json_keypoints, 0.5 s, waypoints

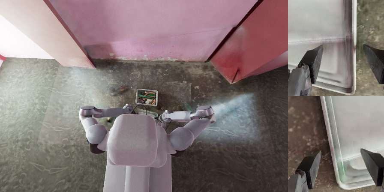R 214 -168 24, 4 24 -97, 12 96 25, 60. L 243 65 22, -3 -24 -97, 13 96 -24, 57. Camera 40 -36 1433, 30 2 -95, 4 -100 -1
{"right": {"points": [209.3, -197.2, 139.9, 209.2, -206.2, 13.8, 218.8, -129.5, 33.5]}, "left": {"points": [246.6, 93.9, 138.7, 248.1, 101.6, 13.0, 238.1, 28.0, 31.7]}}

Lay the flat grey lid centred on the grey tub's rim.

{"right": {"points": [209.1, -197.0, 135.0, 208.4, -205.8, 8.8, 218.2, -129.2, 28.6]}, "left": {"points": [244.9, 93.6, 132.0, 246.1, 102.0, 6.2, 235.8, 27.7, 25.0]}}
